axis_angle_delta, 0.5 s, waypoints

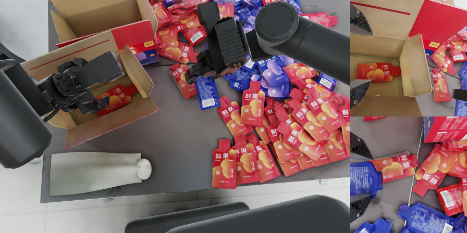R 494 -76 85, 16 14 -98, 15 -98 -12, 60. L 458 201 197, 47 -18 -86, -85 -34 -39, 78. Camera 150 49 833, 30 -4 -95, -13 -99 0

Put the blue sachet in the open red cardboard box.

right position: -1.7 3.6 9.1; rotation: 0.34 0.25 -0.91 40.8; gripper: 5.0
left position: -2.2 -8.8 6.1; rotation: -0.38 0.12 -0.92 17.2; gripper: 7.8
